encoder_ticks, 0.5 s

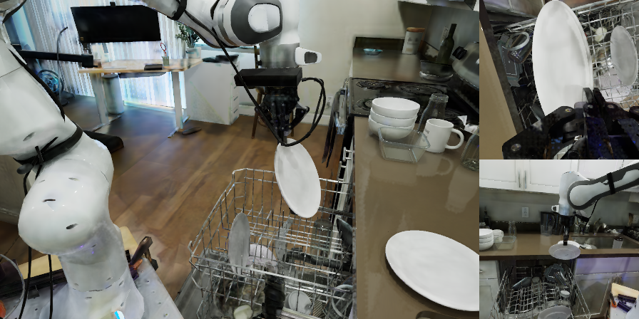R joints -22 -21 21 -133 -1 115 -26, 450 -28 182, 2 -14 -99, -40 90 -14, 4. Camera -30 -507 493, 52 71 -48, 81 -59 1
1794,1808,2283,533,2040,3356,1756,4

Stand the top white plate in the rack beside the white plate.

1843,1755,2303,507,2095,3323,1789,0
